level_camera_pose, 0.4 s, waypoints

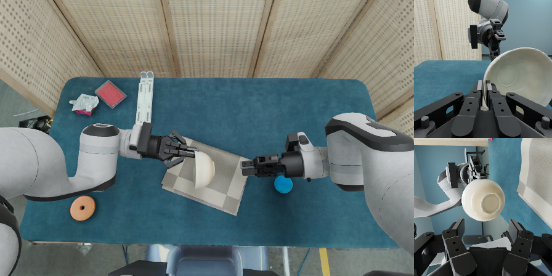R 109 652 165, -98 21 -4, 21 97 -7, 64. L -52 678 225, 99 13 -10, -10 -3 -99, 5. Camera 864, -1 93 38, 100 1 0
R527663291402521496521597493064 L487669306599513490490497401005

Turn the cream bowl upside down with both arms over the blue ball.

R517665296400505494505600499064 L487665308600500493493500400000
